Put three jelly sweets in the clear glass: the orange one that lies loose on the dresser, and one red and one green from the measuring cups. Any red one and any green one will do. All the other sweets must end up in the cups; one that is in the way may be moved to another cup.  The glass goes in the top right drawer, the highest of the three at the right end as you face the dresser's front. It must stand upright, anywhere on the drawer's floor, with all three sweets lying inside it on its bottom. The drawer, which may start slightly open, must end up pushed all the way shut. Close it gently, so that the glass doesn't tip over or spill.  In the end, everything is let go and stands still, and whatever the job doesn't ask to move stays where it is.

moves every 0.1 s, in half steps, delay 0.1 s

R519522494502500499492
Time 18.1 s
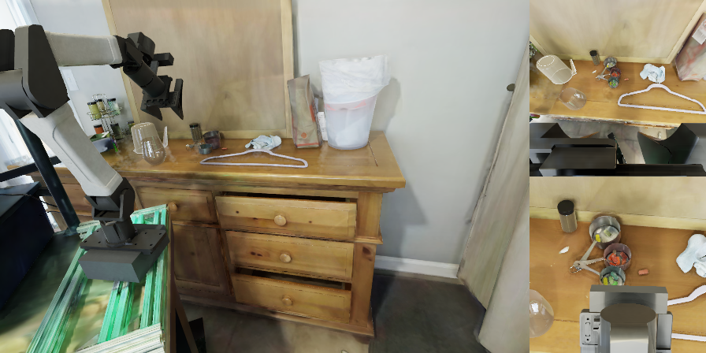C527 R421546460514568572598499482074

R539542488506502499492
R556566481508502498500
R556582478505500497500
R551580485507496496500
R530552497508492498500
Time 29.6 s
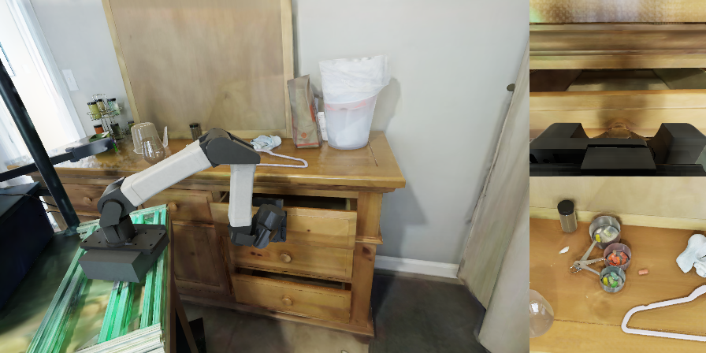C527 R499648433526534590596498472042

R471502399496496500490
R470504405494496501490
R470504414495496503490
R474502428497496502490
R478502439497496502490
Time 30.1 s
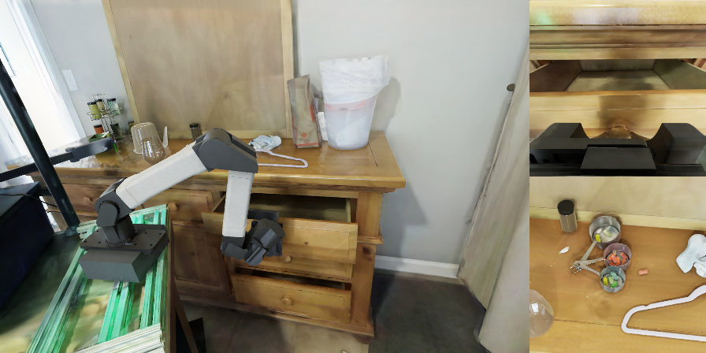C527 R495648419526534590596499473043

R480502447
R480502452
R482502455
R482502460
R484502463
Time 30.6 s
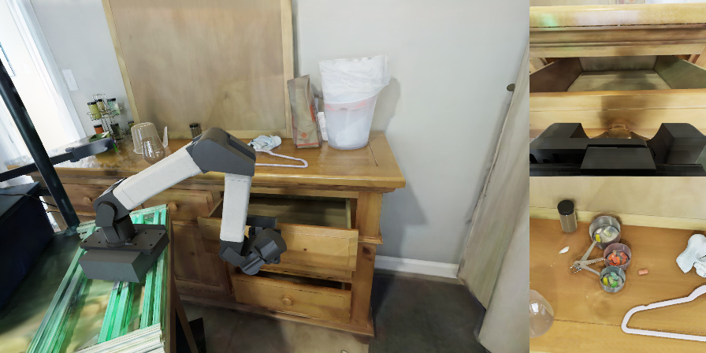C527 R494648413525534590596500473043

R484500463
R485500465
R485500469
R486500476
R488500479
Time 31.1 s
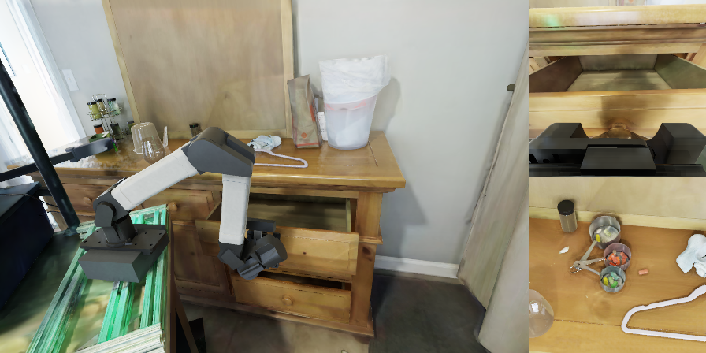C527 R493648409525535590596500473043

R490500483
R490500483
R490500485496498497520
R490500485497498499520
R488500486499496498516
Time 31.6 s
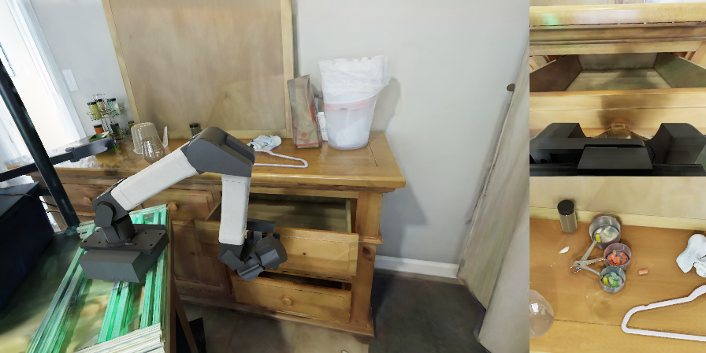C527 R492650406527539588595503470064

R494486501504492491500
R501480511506488485500
R505478513506488483500
R510476513507490484500
R510478510507492487500
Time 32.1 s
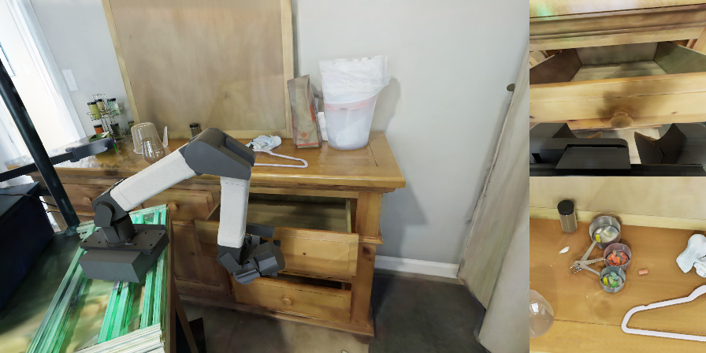C527 R490651405525540588596503471062

R509482509504496491500
R509488504503498494500
R505494502
R505498502
R504500500
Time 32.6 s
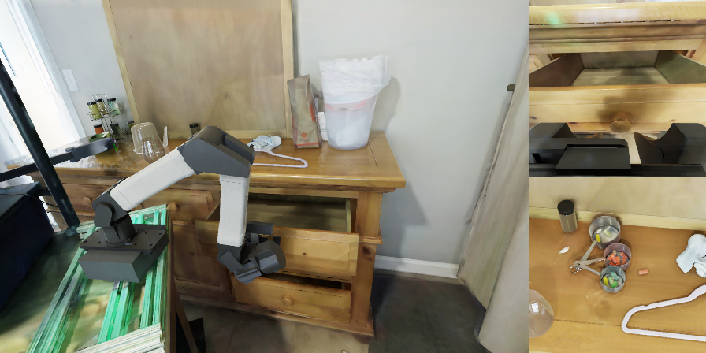C527 R491648406524536590596500474062

R504500500
R504500500
hold
hold
hold
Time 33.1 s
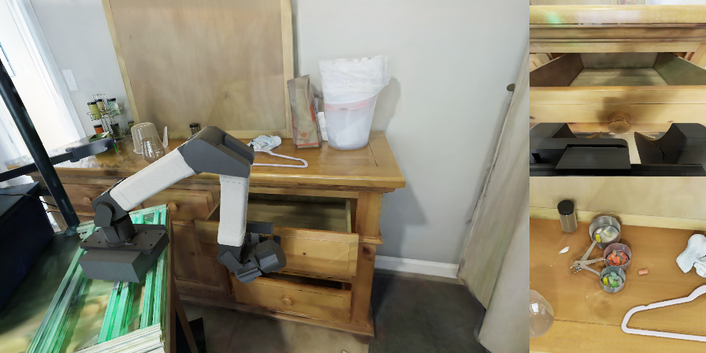C527 R492648406525536590596498474062

hold
hold
R493478488
R491454475
R486416476
R485392476
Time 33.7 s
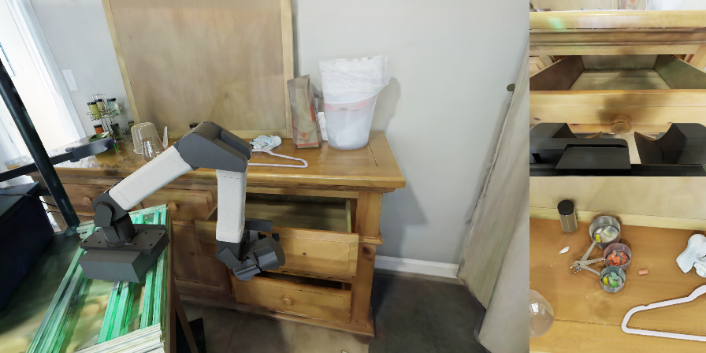C527 R491642404526536590596498473062

R474380494
R462378510502498508500
R451390536500496512470
R444402561494496515470
R443432579492496518483
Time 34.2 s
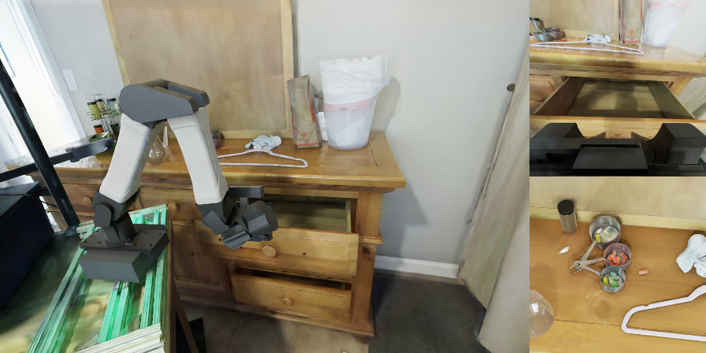C527 R489614407526535590596491475027

R451460577488500520505
R467478564487506518500
R487492535489510513500
R493488536489510509500
R493484545487510505500
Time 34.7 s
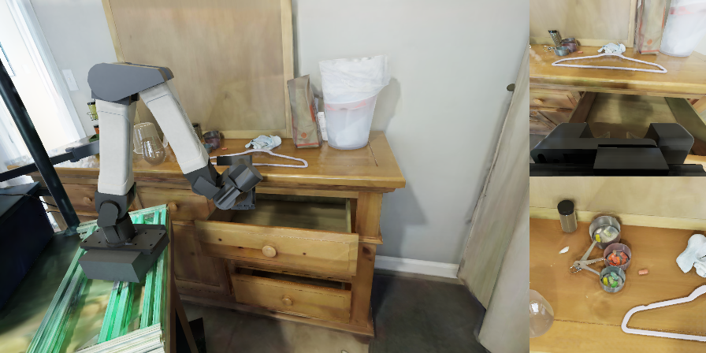C527 R480606422519540590598497481033

R484478562486508503500
R489484547489506504500
R494486542489510504500
R494486542487510505500
R490478560486508503500
